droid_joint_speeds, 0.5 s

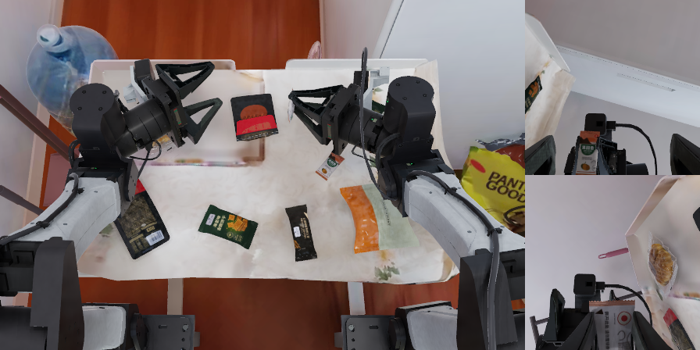R joints 9 84 36 27 -47 82, 353 -49 174, 51 82 -24, -24 -14 -96, 23. L joints -1 85 33 41 51 -97, 369 91 192, 60 -79 -12, 28 7 96, 74. Camera 1 1 864, 32 1 -95, 0 -100 -1

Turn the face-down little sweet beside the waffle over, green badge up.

[0.04, 0.08, -0.09, 0.40, -0.04, 0.30, 0.81, -0.30, -0.01, -0.02, 0.02, -0.07, -0.01, 0.24]
